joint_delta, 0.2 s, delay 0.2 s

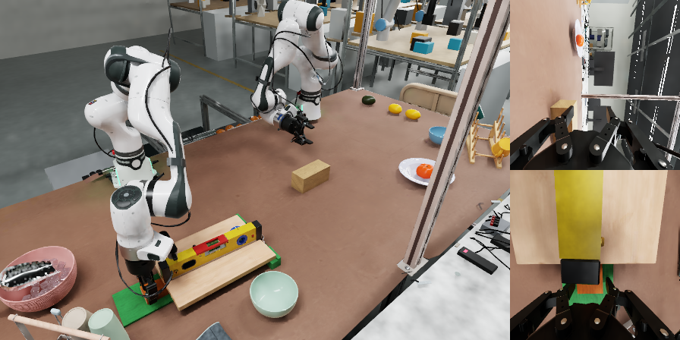R joints 16 41 -35 -111 34 140 -125, 581 -721 29, -1 -3 -100, 100 -5 -1, 67. L joints -62 29 -16 -148 107 83 95, 341 183 144, 100 -2 1, -1 1 100, 73. Camera 1270 -850 857, -67 51 -55, 61 79 -1

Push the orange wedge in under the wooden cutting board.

R511475482495480480508501 L500500500500500500500499
